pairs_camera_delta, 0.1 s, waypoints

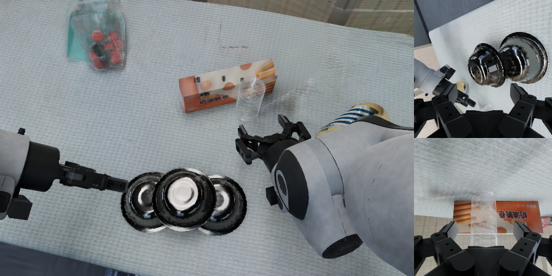R 118 -29 771, -25 -57 79, -96 26 -11, 82. L -170 82 646, 79 27 55, -57 -1 82, 76. Camera 785, 0 -38 -92

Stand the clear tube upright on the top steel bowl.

R: rotation rx=+0.1 ry=-0.2 rz=-0.2 grip=+1 | L: position x=-1 y=-1 z=-2 rotation rx=+1.3 ry=-0.2 rz=+0.6 grip=+1
